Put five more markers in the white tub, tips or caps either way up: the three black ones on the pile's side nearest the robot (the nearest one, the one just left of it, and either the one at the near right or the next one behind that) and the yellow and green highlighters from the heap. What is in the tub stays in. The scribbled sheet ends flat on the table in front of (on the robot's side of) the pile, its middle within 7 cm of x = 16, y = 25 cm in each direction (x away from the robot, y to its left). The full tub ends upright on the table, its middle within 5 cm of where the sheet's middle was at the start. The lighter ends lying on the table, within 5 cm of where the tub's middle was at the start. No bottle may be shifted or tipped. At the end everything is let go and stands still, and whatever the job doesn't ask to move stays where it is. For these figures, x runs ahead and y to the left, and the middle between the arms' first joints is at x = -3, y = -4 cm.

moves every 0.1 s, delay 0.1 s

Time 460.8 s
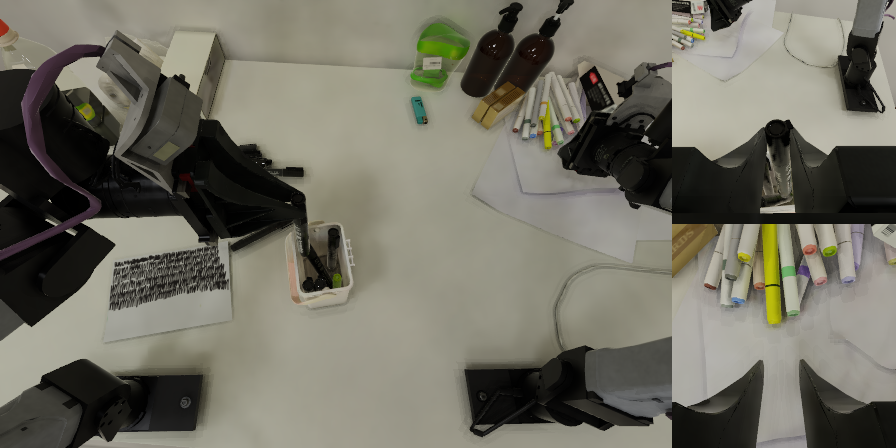C566 R614626345512555583599499486026 L492572287600504506506493400016

R498502519 L499488490502499496490
R498502517 L499488491502499496490
R499500515 L499486493503499496490
R499499513 L499486496503499497490
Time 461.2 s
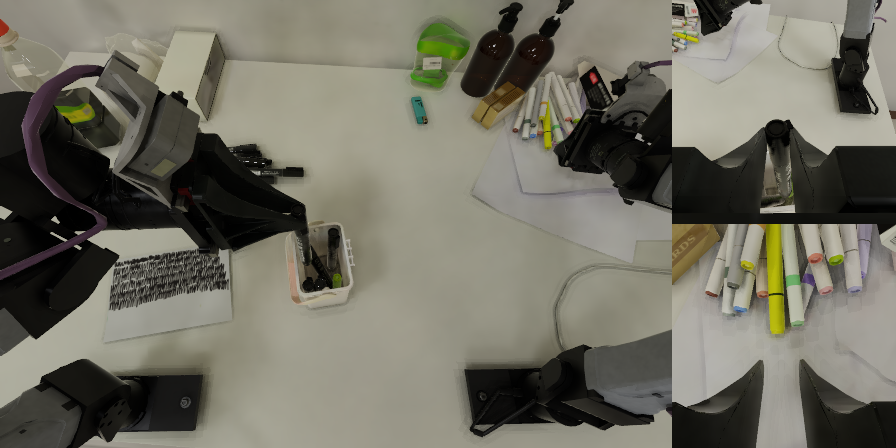C566 R614627347512555583599499487026 L492573285600502505505492400016

R500499512 L499485497503499498490
R499498512 L499485497503499498490
R499499511 L499485497503499497490
R499498511 L500486498503498498490
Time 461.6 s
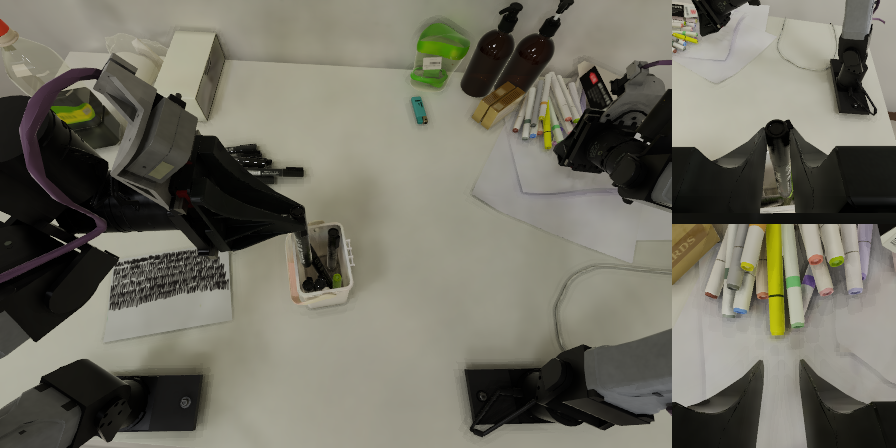C566 R614627348512554583599499487026 L492572284600501505505492400016

R499499508 L500489499
R499500505 L500493501
R500500503 L500494502
L501494502
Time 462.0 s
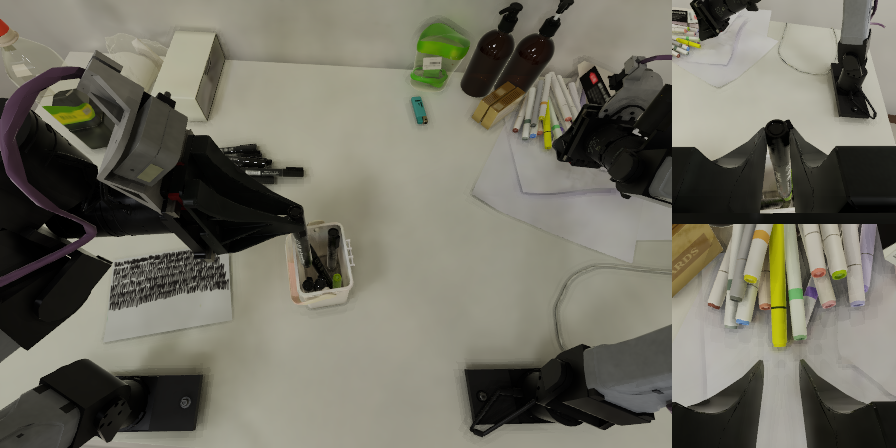C566 R614627350511554584599499488026 L492571283600500506506493400016

L501494501
L500496501
hold
hold
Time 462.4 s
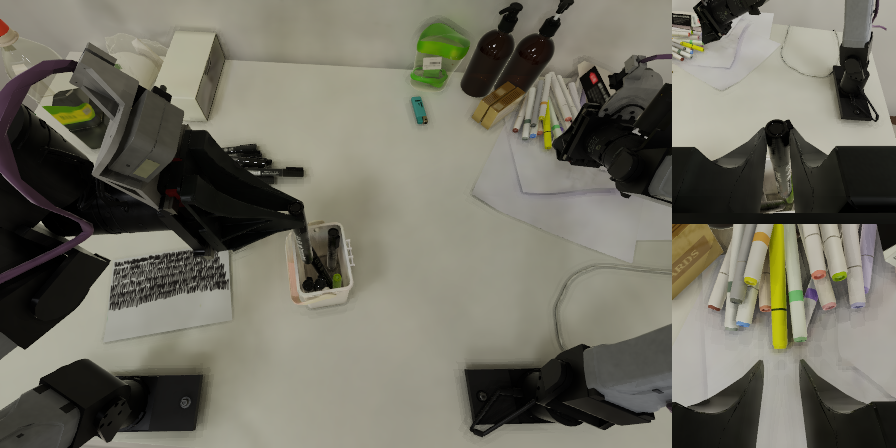C566 R614627351511553584599499487026 L492569284600499507507494400016

hold
R499508503 L500510500
R498516507 L500520500
R497520508 L500536499
R496520508 L500556499495501502490
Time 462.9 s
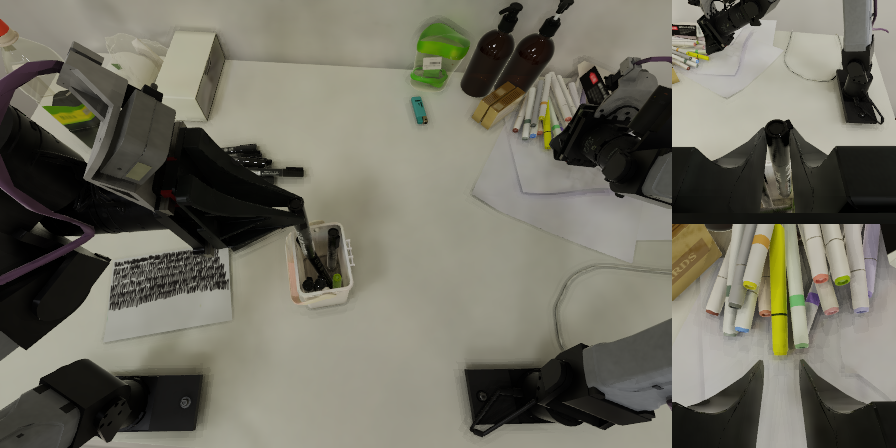C566 R613629352511553584599499488026 L492569284600496507506499400016

R498513508 L500557499493501503490
R500507509 L499556497493501503490
R501504508 L498550495494501503490
R502502508 L498548495494501503490
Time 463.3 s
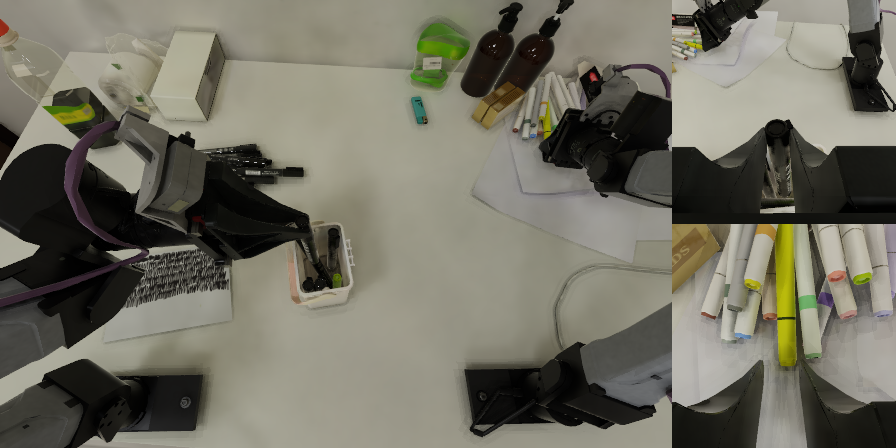C566 R613634355511554584599500488026 L493581285600496506506499400016

R501501507 L497543495494501503490
R500501504 L497533494494501503490
R500501502 L497530494494500503490
L497527494496500502490
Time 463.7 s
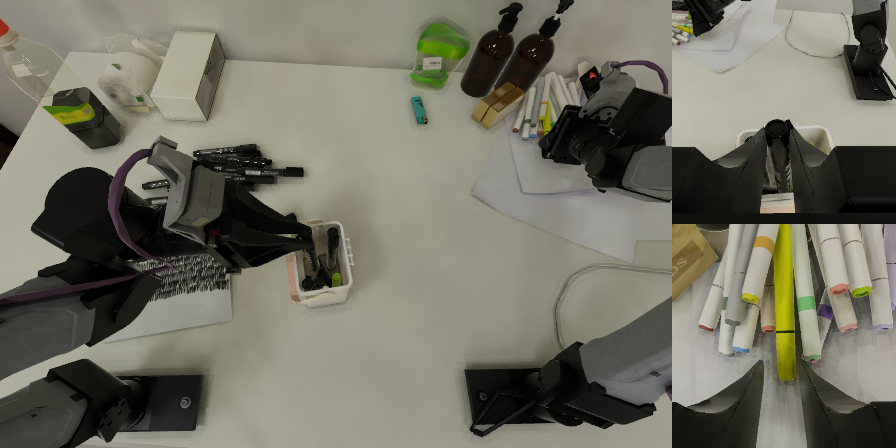C566 R613635357511553584599500487026 L493590285600497506506497400016

L497528494496500502490
L497528494495501503490
L497526494495501503490
L497524493496501502490
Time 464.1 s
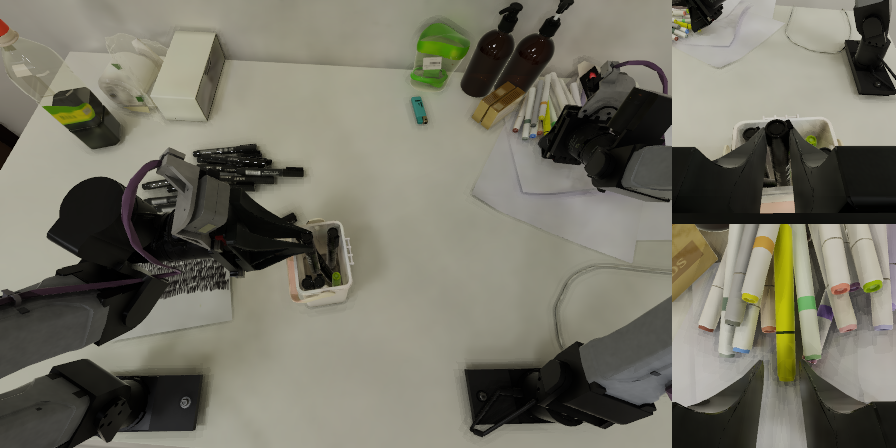C566 R613635357511554584599500487026 L493594285600497506506497400016

L496524493496500502490
L496524493495500502490
L496520493495501502490
L496517493495501503490
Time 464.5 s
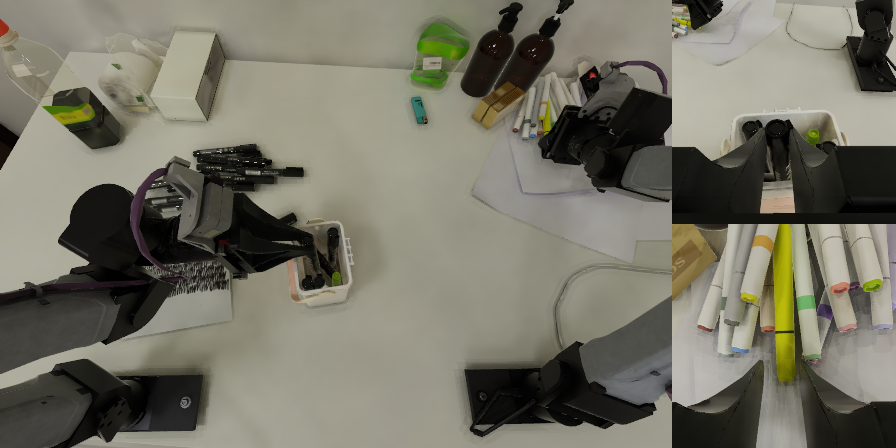C566 R613635357511554584599500487026 L493596285600497506506498400016

L496515492495501503490
L496514493496500502490
L496511493
L497510495
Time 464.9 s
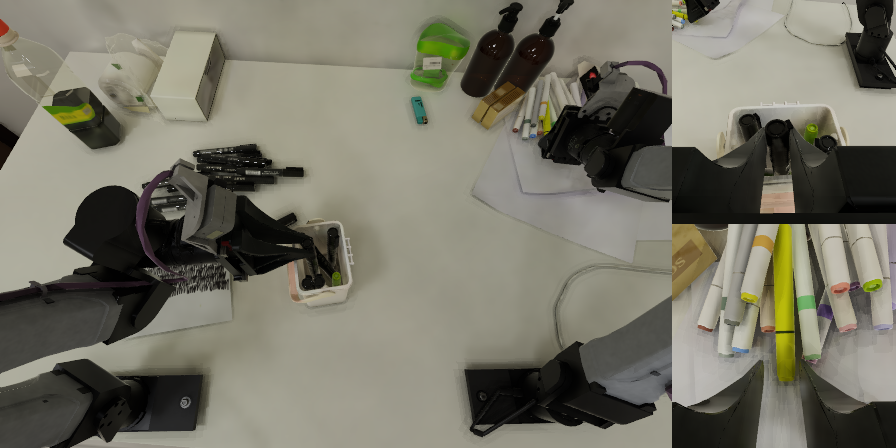C566 R613635357511554584599499487026 L493598285600498506506496400016

L498507497
L499504498
L500503499
hold
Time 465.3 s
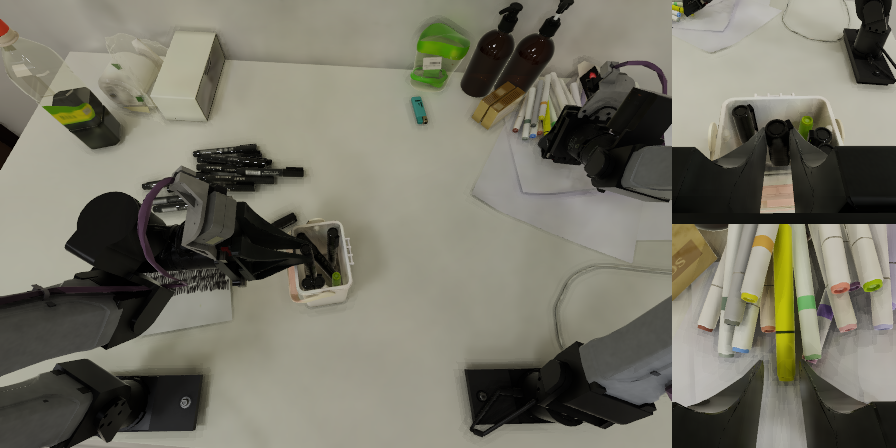C566 R613635357511554584599499487026 L492600284600499506506494400016

hold
hold
hold
hold
R500500500500499500473 L500500500500500500514
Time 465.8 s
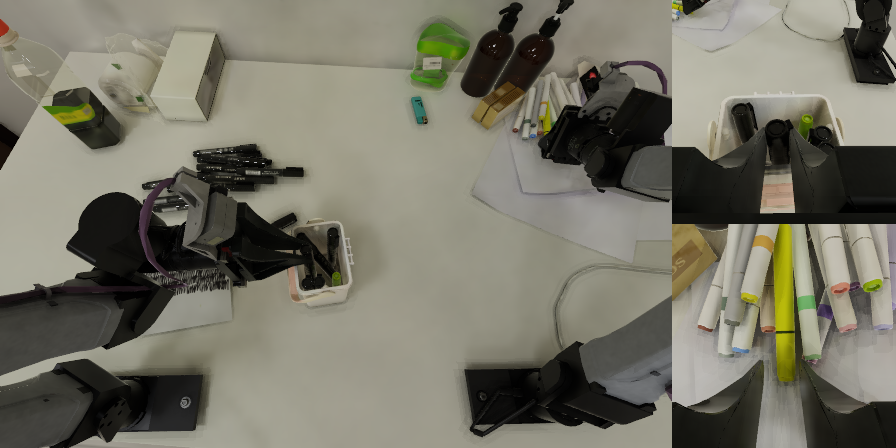C566 R613635357511554584599499487026 L492600284600499506506494400016

R500500500500499500473 L500500500500500500512
R500500500500499500487 L500500500500500500510
R500500500500499500487
R500500500500500500487
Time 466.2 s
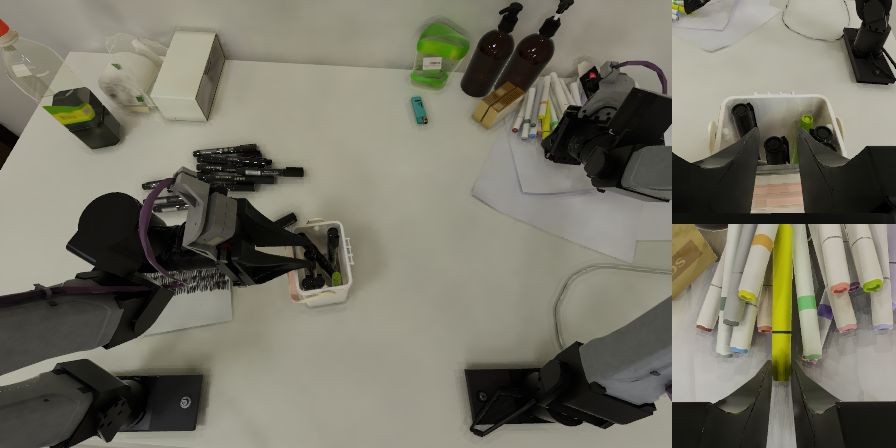C566 R613635357511554584599499487014 L492600284600499506506494400028

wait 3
R499498491 L503489502
R499496482 L505478504
R499494472 L501476507501500503500
R498491465 L497476510504501505500
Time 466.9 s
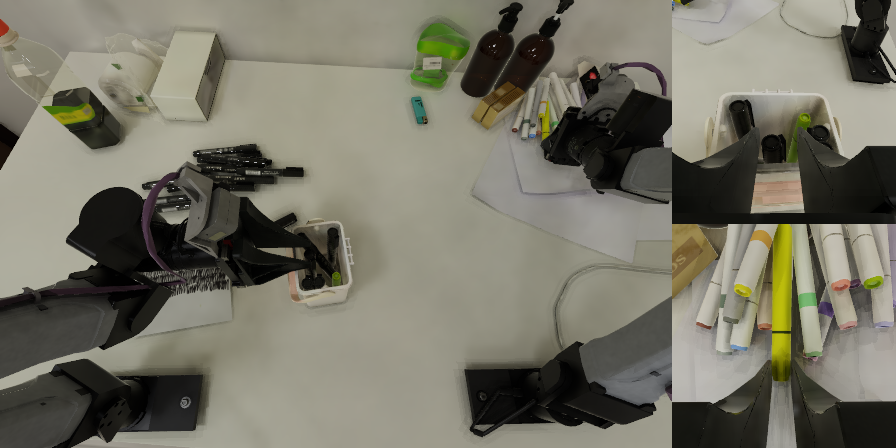C566 R612635356511554584599500487014 L492601283600503506507488401028

R499489464 L492476515508501508500
R501486465 L488476517511502510500
R501473473500500500490 L486474518515503510500
R500462479499500501490 L487474519517504509500
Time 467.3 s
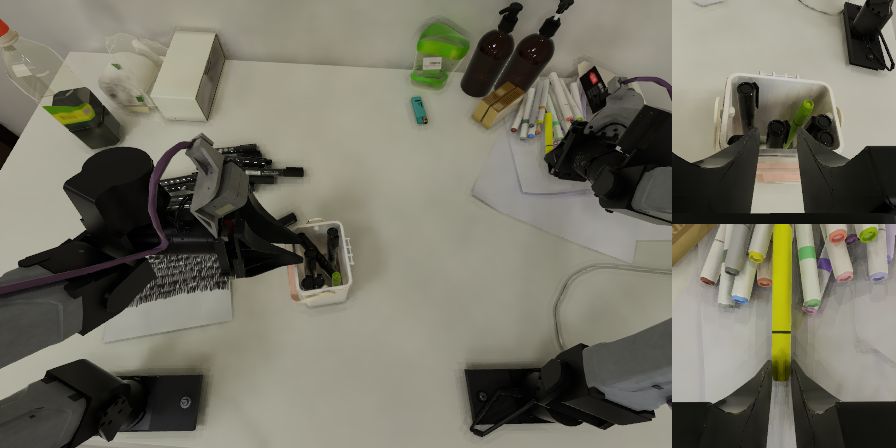C566 R611633346510555583599501487014 L488601286598519506510478403028

R500458486500501501490 L490475517518505506500
R496453490501503502490 L491477517517505506519
R492451490499505504490 L491481516514505507519
R488448488498507505490 L490483517512504508511
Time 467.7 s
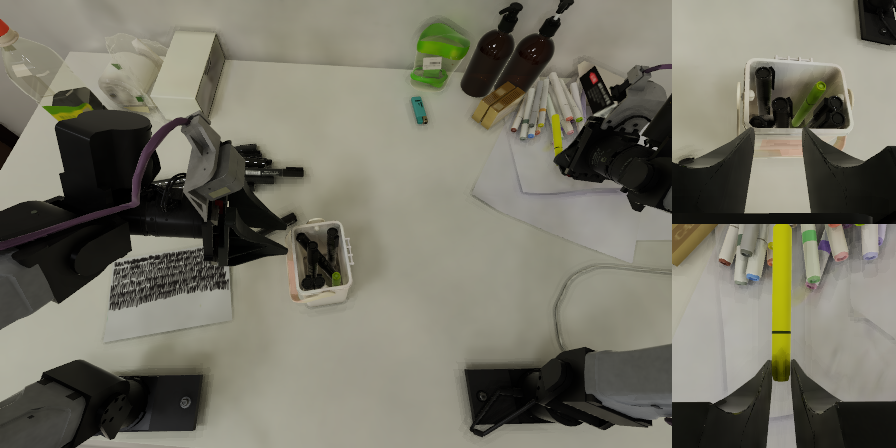C566 R609625340508562578599504487014 L484598288595531504510482402041

R493457495501506503490 L494485516513503505500
R485464494499508505490 L492487518512503507500
R477472487494510508490 L489491517509502510500
R475474486494510508490 L489491520509502510500
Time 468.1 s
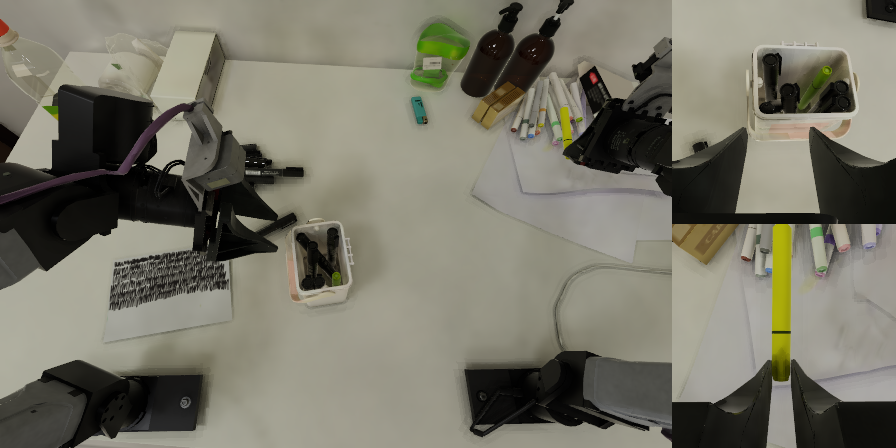C566 R604615336507568573598509482014 L480598290592540502509484402046

R475468489496511508490 L489493521510502511500
R474468487495513509490 L488495521510502513500
R476472488495512508490 L489495519509502511500
R475472488495513509490 L488497520509501512500
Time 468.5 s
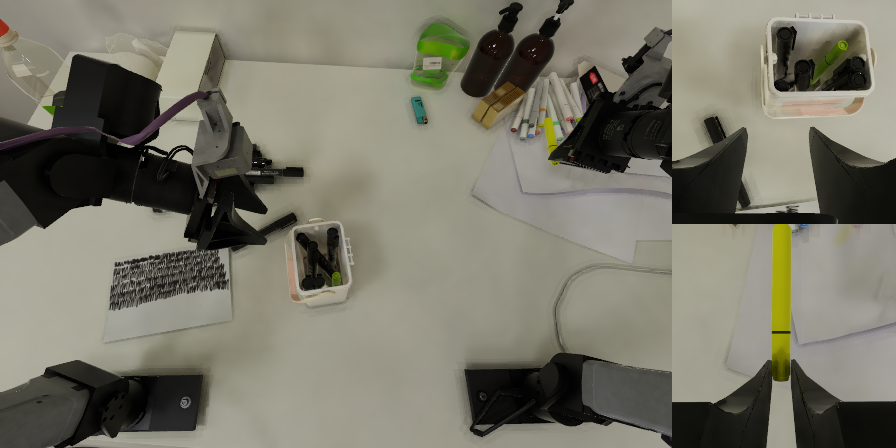C566 R594610331504578563595516473014 L477599293585552501510486401046

R473472486494514509490 L487498519507501513500
R475474487495513508490 L488498518506501512500
R474472488496513509490 L487500518506502512500
R473472485494513510490 L486501518506502513500
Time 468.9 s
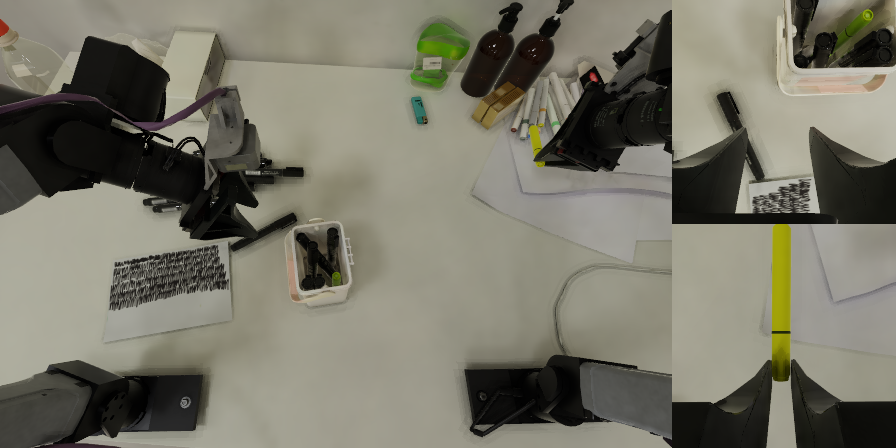C566 R583605326501585552590522463014 L473601296577564501511488401046

R475475487495512509490 L488500517506502512500
R473475488495513509490 L487501518506501513500
R470477484493513510490 L487501517505501514500
R473480486493512509490 L488501515504501513500
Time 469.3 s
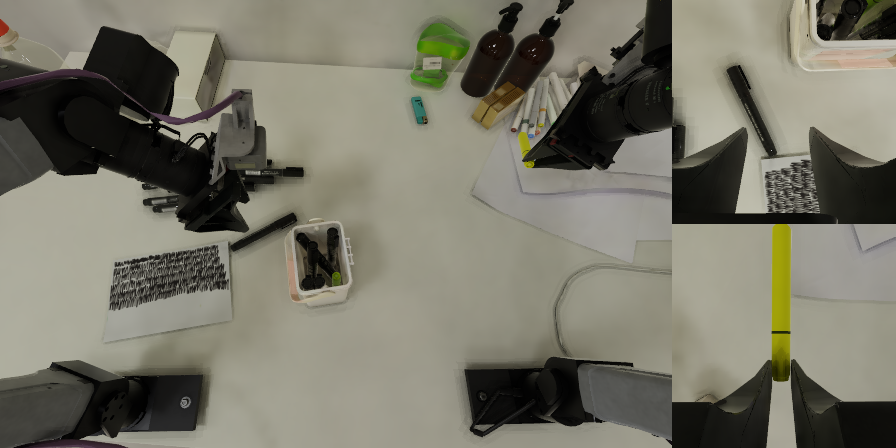C566 R574598320496590543584526452014 L468604300567574501512490401046

R472481487492513510490 L488502516504502513500
R469483485490513511490 L487502515503502514500
R471485487491511511490 L490501514503502512500
R469484486491512512490 L490501514503502513500
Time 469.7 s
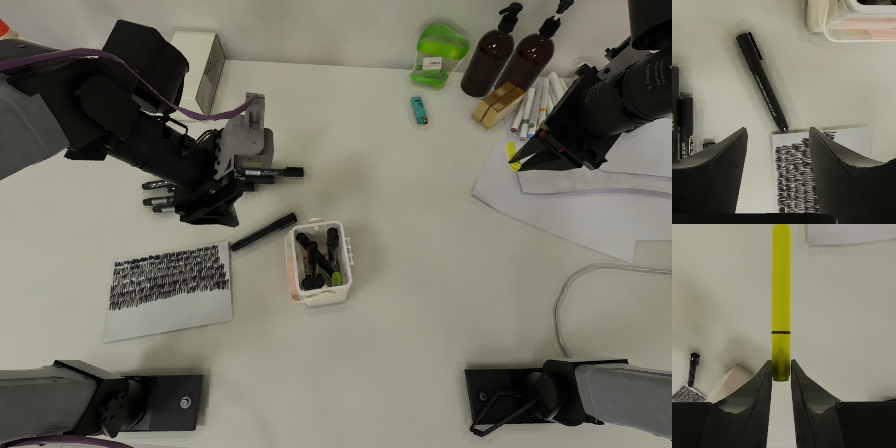C566 R564593315492594533576527441014 L464607303555583500514491401046

R466483484489512513490 L489502514503503514500
R468485485490511512490 L490501514503503513500
R467484485490511512490 L489502514503502514500
R465483482488511512490 L488502515503502514500
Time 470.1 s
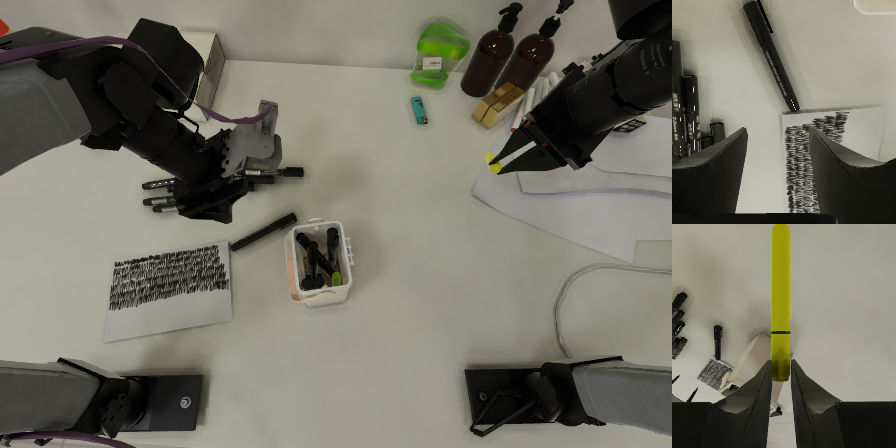C566 R554588310484596524567528432014 L460610305543590499514492401046

R467484484490510512490 L490501514503502513500
R466485484489511512490 L489502514502502513500
R465485481488511512490 L489502514502502514500
R464485481488510512490 L489501514502502513500
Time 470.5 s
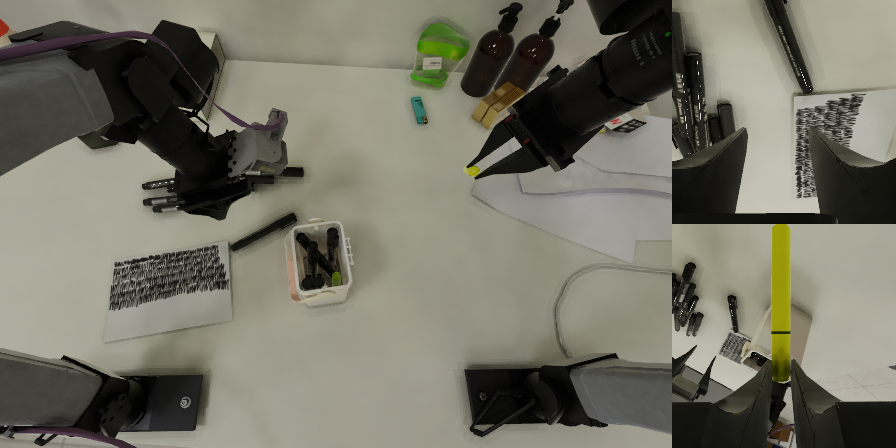C566 R544583305475596514559527424014 L456613308530595498515493401046

R463484480487509512490 L489501513502502514500
R462485478486509512490 L489501514502502514500
R462485478487509512490 L489502514502502514500
R462486477486508512490 L488503514502502514500
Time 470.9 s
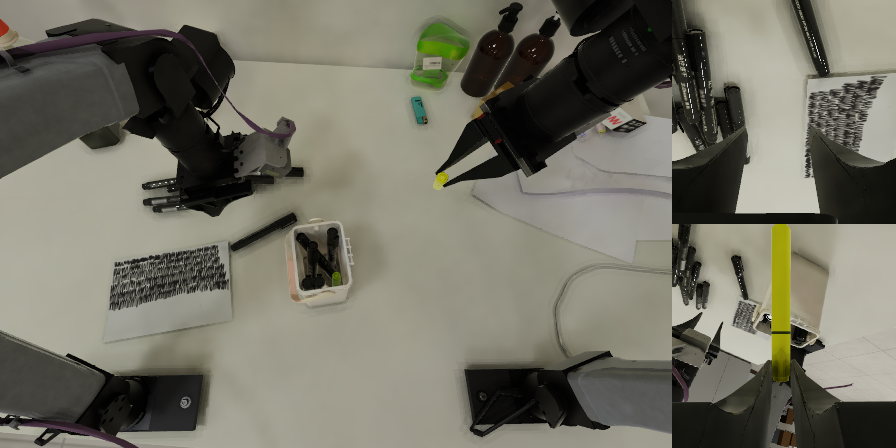C566 R532579300465593505551524417014 L452616311516599497514494401046

R461485476486508512490 L488503514502501514500
R462486476486507512490 L488503514502501514500
R461487476486506511490 L489506513501501514500
R463488478487506511490 L490507512501501513500
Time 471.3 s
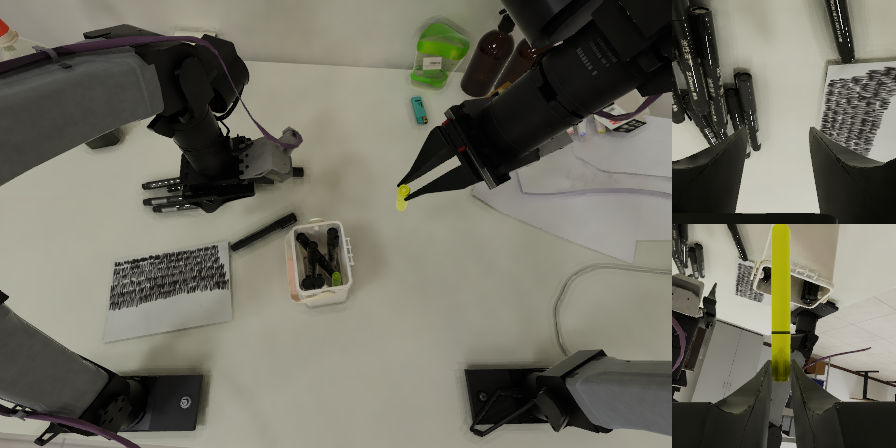C566 R519576293454589496544519412014 L448620314502600496514496401046

R467490479487505509490 L491507511501501511500
R475493482488505507490 L493504510502500509500
R481500484490504505490 L496505510503500507500
R485506487491503504490 L498507509503500505500
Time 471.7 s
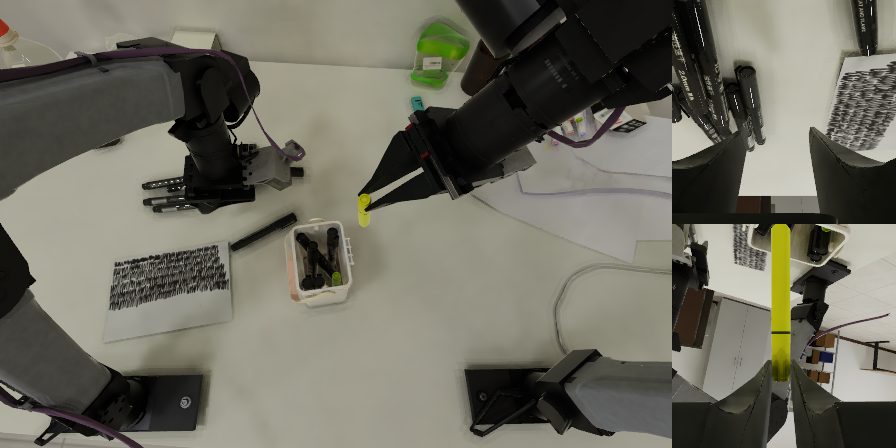C566 R509572288446583491540516410014 L445624315491599494513495401046

R490511486491502502490 L499509507502500504500
R493510487492502502490 L498509503500500504500
R495509488494502502490 L498510501499500504500
R496508487494501501490 L498510500499500504500
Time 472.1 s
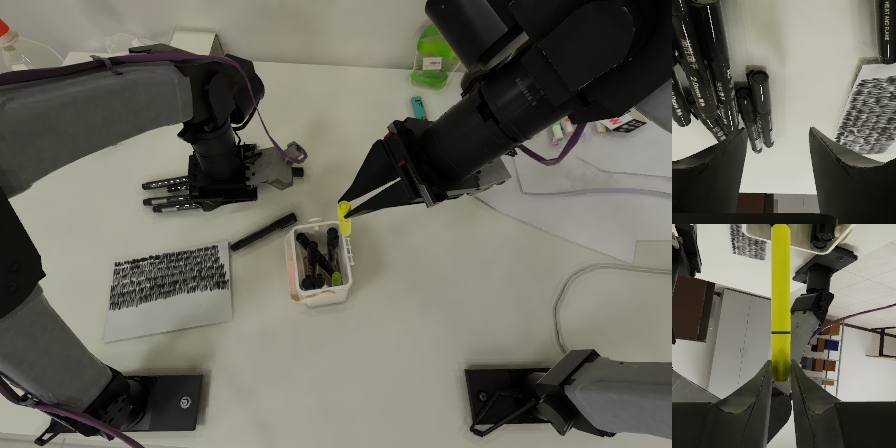C566 R504574287442581488538513408014 L444626317488599497513498401046

R497506486495501501490 L498510499499500504500
R496504487496501502490 L498510499499500504500
R498504488496501502490 L499509499499500503500
R501501488496501501490 L499506499
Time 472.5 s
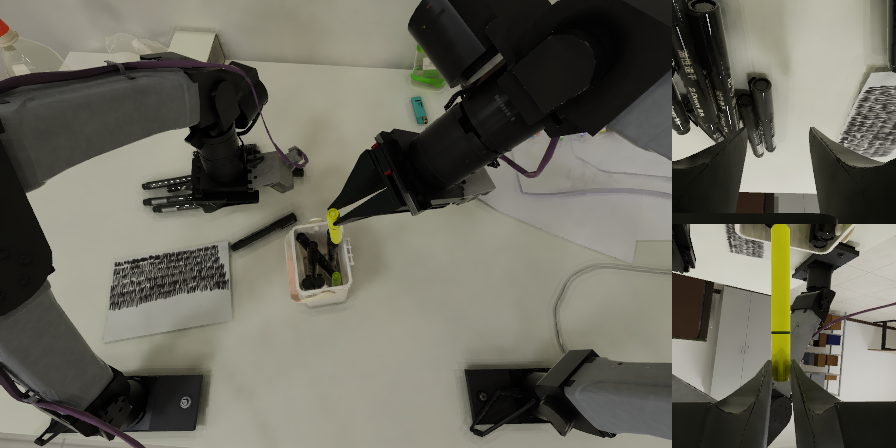C566 R501577286441580486537511408014 L444629318486599496513498401046

R503499489 L499503498
R504499490 L500502498
R504499490 L500502498
R504499490 L500502498
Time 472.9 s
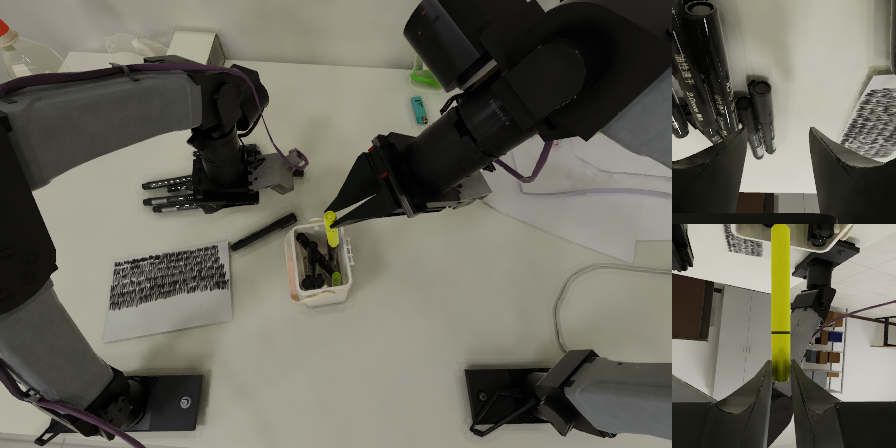C566 R501577285441579485536509407014 L444630318485599496513498401046

R503498492 L500502499
R502499495
R501501498
R501502499
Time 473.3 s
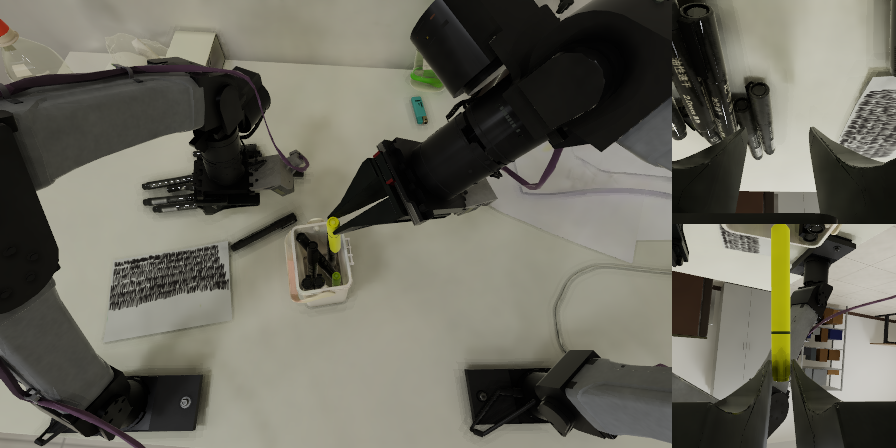C566 R501576283440579484536509407014 L444630317484599496513498401046

hold
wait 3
R496502494499499501490 L498506499
R492503489498499503490 L496513498
R492502491498500503490 L496518497
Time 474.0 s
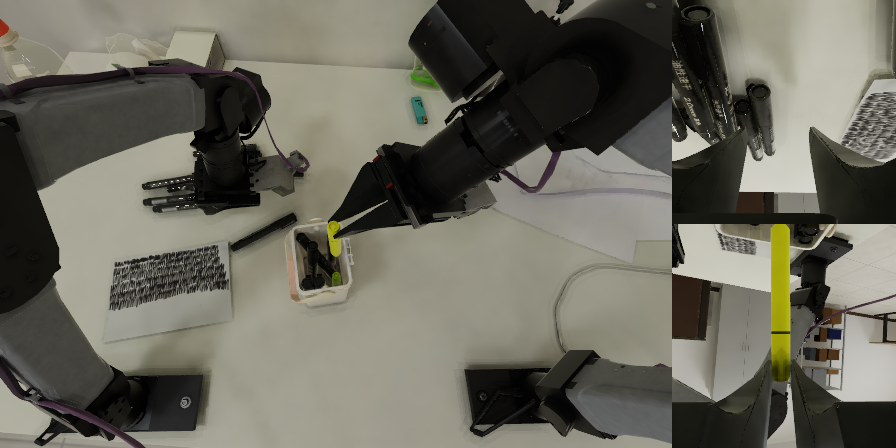C566 R501578282441579483537508407014 L444632317484599496513498401046

R495498496 L496518497
R498506500 L496513498500500500478
R498515501 L496506499500500500478
R499529501 L497502500500500500487
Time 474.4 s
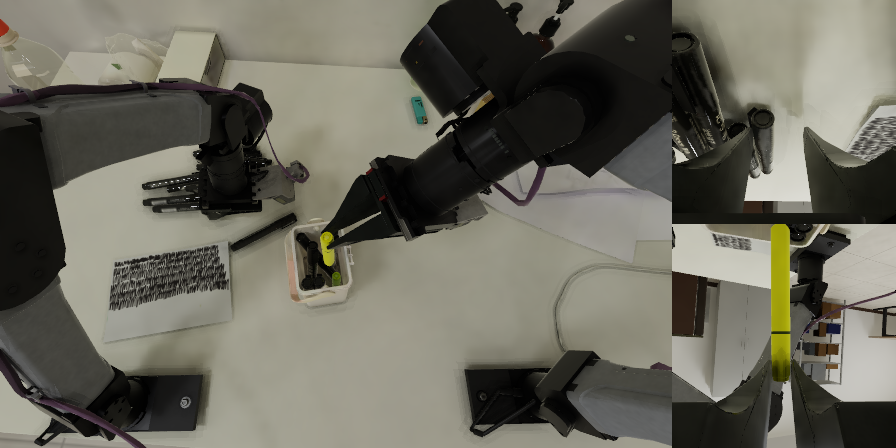C566 R500580280439577482537507407014 L443637316484599496513498401031

R499536501 L498501501
R500530500 L498502501
R500531499 L497505501
R499533501 L497508501
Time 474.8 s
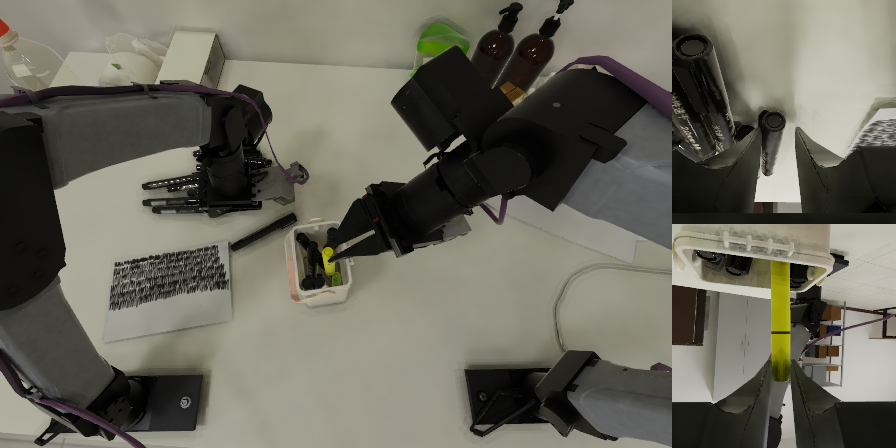C566 R500591280439577481536507407014 L443638316484599496513499401025

R500531500 L497509500
R500530500 L497507500
R499530501 L498504500
R499523501 L498504500499500500476
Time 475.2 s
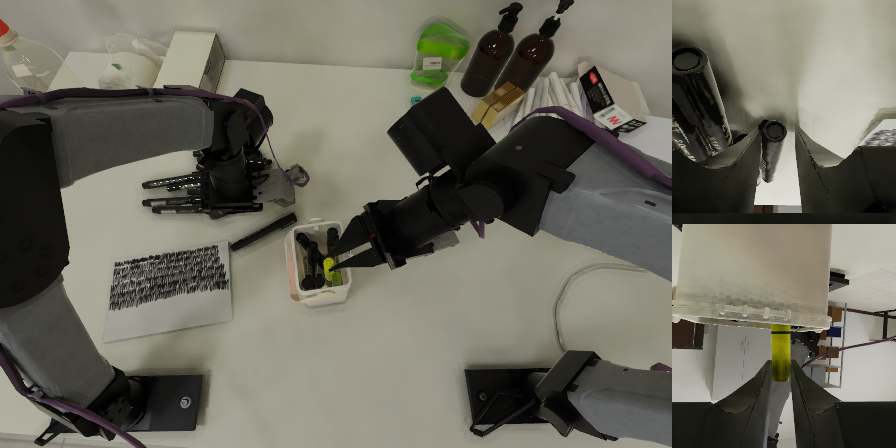C566 R500601280438576483536509407014 L443639317484599497513499401025

R500515501 L498504500499500500476
R498508502 L498504499499500500485
R498506503 L498504499499500500486
R498506503 L498504499499500500486
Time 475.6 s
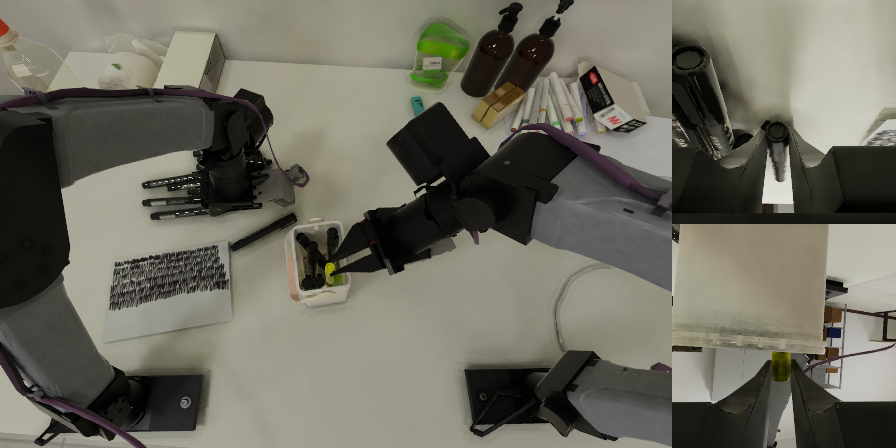C566 R500604279438577482536508407014 L443639317483599497513500401015

R498506502499500499514 L498504499
R499505502500500499514 L499504499
R499502501500500500512 L499504499
L500504499
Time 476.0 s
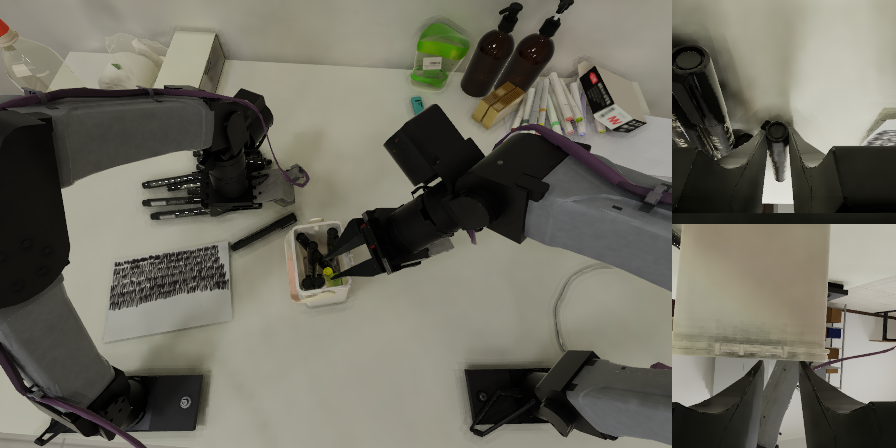C566 R500605280438577482536507407026 L443639317483599497513500401015

L500504498
L500504499
L500495502
L501487506
R497489502 L503478507
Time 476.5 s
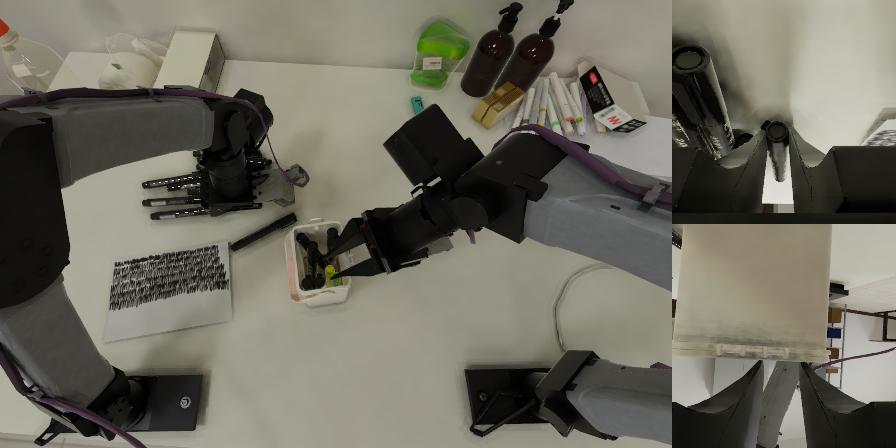C566 R500606280438577482536507407026 L443639317483598497513499401015

R494478504 L504469508501500497490
R498474514504498498500 L510458510505500492490
R501472525509496498500 L514451509507500487490
R510479536514492496529 L518446507508500482490
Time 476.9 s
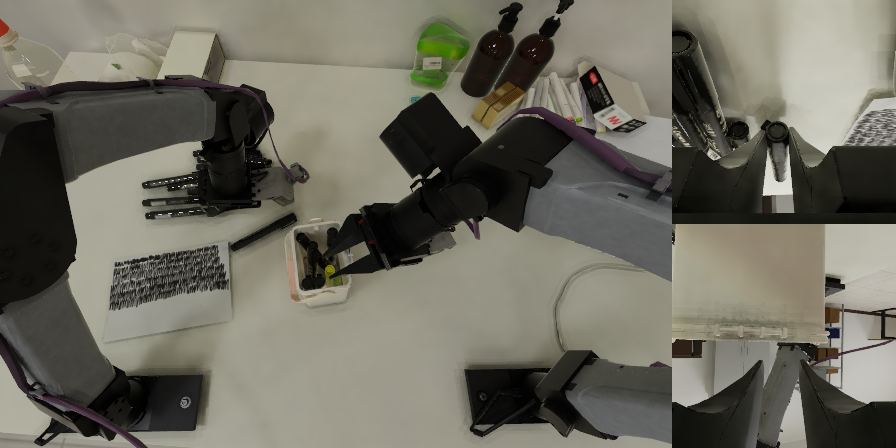C566 R499602280441578479538504407026 L443636315482598491514493401015

R516484545518490494529 L521442508510500478490
R516487541518491495517 L519450508509501481490
R517491541520489494500 L520453504508501480490
R520495542521487492500 L522453502507501479490
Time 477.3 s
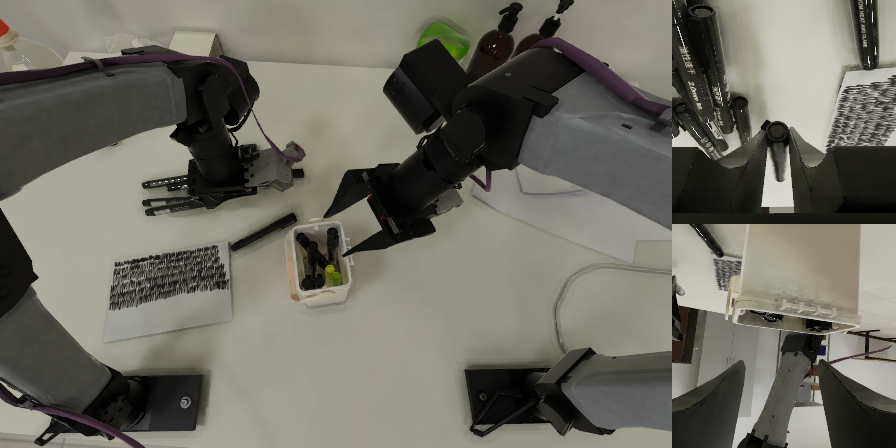C566 R503598290447583482545510411055 L446626315497600494514494401015

R518497537518489493500 L518457502507501482490
R520501538519488492500 L520453503508501480490
R522502540520487490500 L521450501508501478490
R519501535517490492500 L518455502508501481490
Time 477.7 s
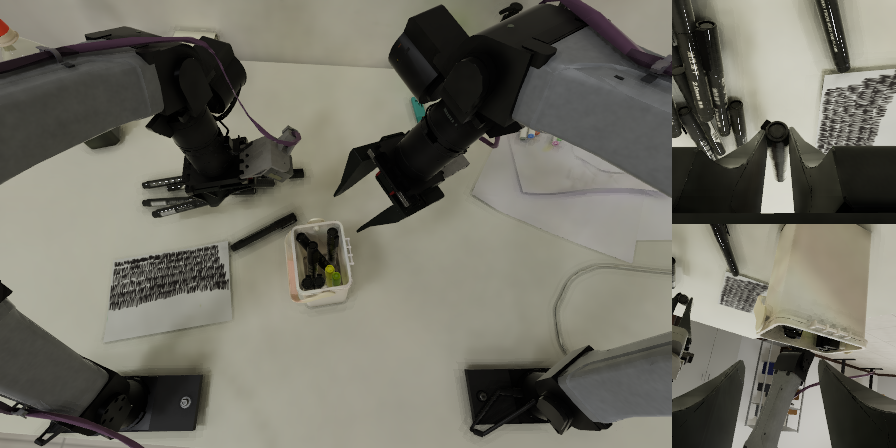C566 R507598299454588489555518419055 L450620313511599493513492401015

R522503537518490490500 L520452502509501480490
R524503540519489489500 L522450500509501478490
R520501535516491491500 L518455500508501481490
R523503537517490490500 L519450499509501480490
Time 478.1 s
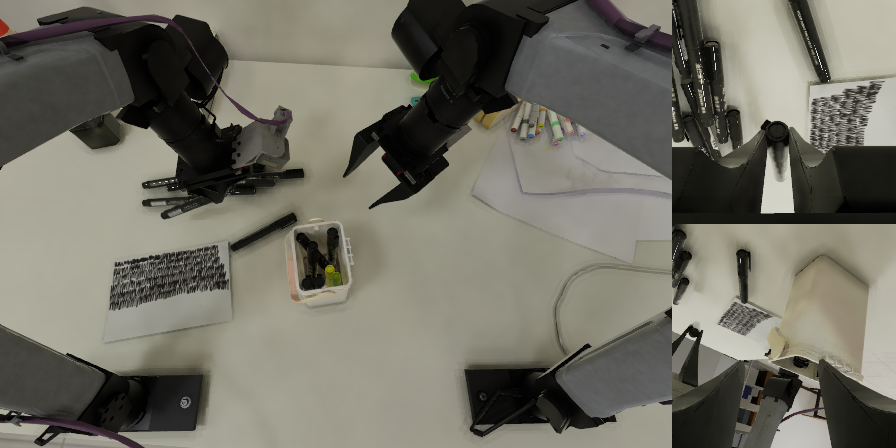C566 R511601309462592498565525428055 L454614312526597495513492401015

R525503540519488489500 L521448498508501478490
R522501535516491490500 L518453499508501482490
R523501539517490489500 L519449498509501480490
R524501543519489488500 L520447496508501478490
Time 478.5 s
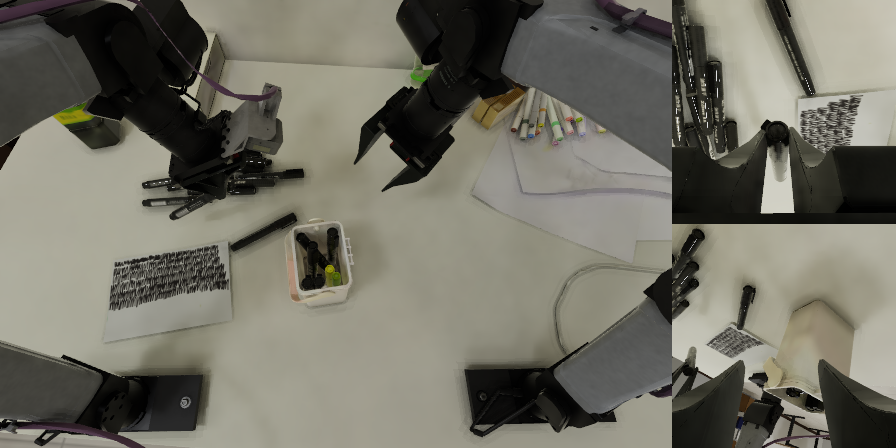C566 R515603317469595506574528438055 L458607310539592496512491401015

R522500538516491490500 L517452497508501481490
R525501539517490489500 L518448496509501480490
R526501543519489488500 L520446494509501478490
R522499537516491490500 L517451495508501481490
